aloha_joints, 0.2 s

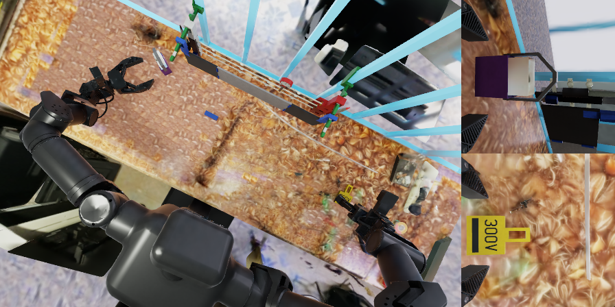R joints 30 -142 28 -108 -129 9 13, 365 -507 50, 21 1 -98, 7 -100 0, 85. L joints 101 104 22 -73 112 -70 -42, 407 492 49, 83 -50 -25, -52 -86 0, 92. Camera 295 32 996, -1 -1 -100, 52 -86 0
[1.767, 1.819, 0.377, -1.280, 1.962, -1.225, -0.739, 0.89, 0.518, -2.482, 0.488, -1.876, -2.252, 0.159, 0.222, 0.82]

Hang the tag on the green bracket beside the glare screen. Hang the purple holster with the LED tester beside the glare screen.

[1.762, 1.821, 0.378, -1.269, 1.965, -1.206, -0.756, 0.89, 0.534, -2.481, 0.480, -1.854, -2.254, 0.172, 0.238, 0.82]
